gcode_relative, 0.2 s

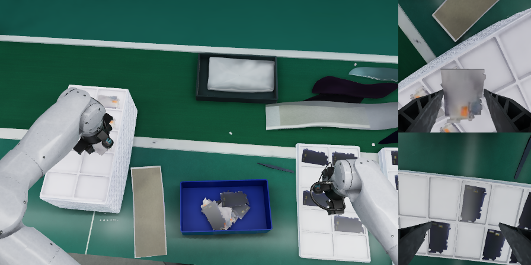R 320 -401 143, 0 0 -100, 100 5 0, 82. L 451 324 243, 2 8 -100, -83 56 3, 50. Camera 74 -14 1277, 37 2 -93, 3 -100 -1

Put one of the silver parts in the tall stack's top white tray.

T2 G91 G1 X20.1 Y51.4 Z-4.2 A0.2 B-1.3 C14.6 S39.8
